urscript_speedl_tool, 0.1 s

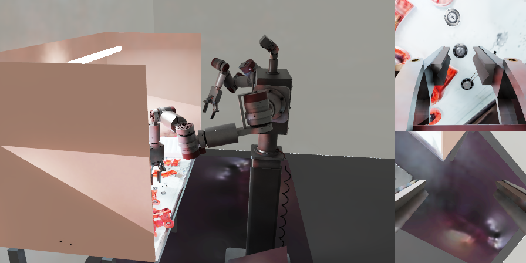R 70 709 2251, -31 95 5, -50 -20 84, 82. L -209 822 1534, -4 100 7, 85 0 53, 32. Camera 863, 0 34 94, 100 0 0

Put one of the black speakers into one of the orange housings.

speedl(in_tool([0.000, 0.000, 0.000, 0.00, 0.00, 0.00]), a=5) # right
rq_move(2) # right
speedl(in_tool([0.011, 0.011, -0.009, 0.00, 0.00, 0.00]), a=5) # left
rq_move(159) # left
